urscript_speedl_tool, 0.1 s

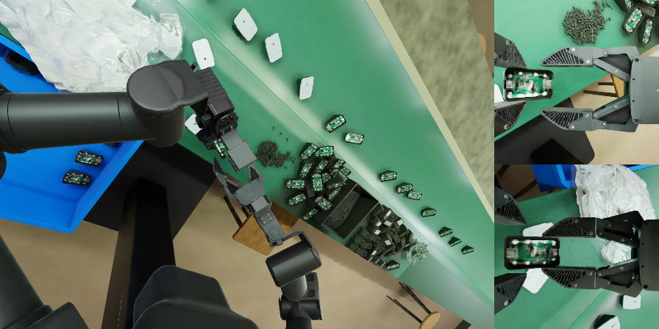R 171 621 -236, -31 68 67, 91 0 42, 61. L 151 612 -194, 24 78 -57, -91 -2 -42, 42. Camera 714, 32 86 -39, 94 -35 0

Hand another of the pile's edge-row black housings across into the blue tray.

speedl(in_tool([-0.015, 0.005, -0.097, -0.02, 0.01, -0.01]), a=5) # right
rq_move(107) # right
speedl(in_tool([-0.063, 0.030, -0.044, 0.10, 0.02, -0.11]), a=5) # left
rq_move(255) # left
